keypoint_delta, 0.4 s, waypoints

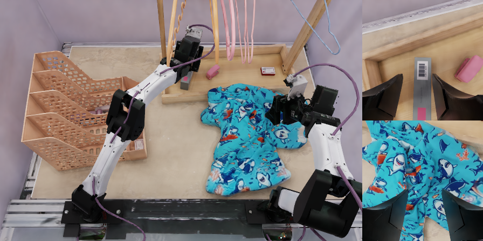R 330 816 477, -36 59 72, 92 11 37, 60. L 27 867 749, 14 54 83, 97 8 -22, 51. Camera 961, 0 88 47, 100 0 0

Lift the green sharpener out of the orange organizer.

R500499501504501499495501497 L500484475510471515502468517
